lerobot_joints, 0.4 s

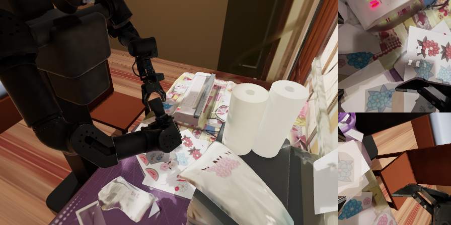R joints -43 -15 85 -71 -11 -16 75, 214 88 79, -71 41 -58, 51 86 -1, 75. L joints 52 39 5 -153 32 67 7, 174 223 95, 40 -22 -89, -49 -87 0, 86. Camera 597 -502 754, -33 69 -65, 90 43 -1
{"right_j1.pos": -43.4, "right_j2.pos": -14.9, "right_j3.pos": 85.4, "right_j4.pos": -71.0, "right_j5.pos": -10.9, "right_j6.pos": -16.0, "right_j7.pos": 74.6, "right_grip.pos": 71, "left_j1.pos": 52.4, "left_j2.pos": 38.8, "left_j3.pos": 4.7, "left_j4.pos": -153.1, "left_j5.pos": 32.1, "left_j6.pos": 67.0, "left_j7.pos": 6.9, "left_grip.pos": 81}

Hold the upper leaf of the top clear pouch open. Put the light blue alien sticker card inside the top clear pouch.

{"right_j1.pos": -47.0, "right_j2.pos": -17.2, "right_j3.pos": 92.3, "right_j4.pos": -93.2, "right_j5.pos": 4.2, "right_j6.pos": 9.5, "right_j7.pos": 67.6, "right_grip.pos": 64, "left_j1.pos": 52.7, "left_j2.pos": 40.1, "left_j3.pos": 5.1, "left_j4.pos": -152.8, "left_j5.pos": 34.3, "left_j6.pos": 66.0, "left_j7.pos": 8.3, "left_grip.pos": 82}
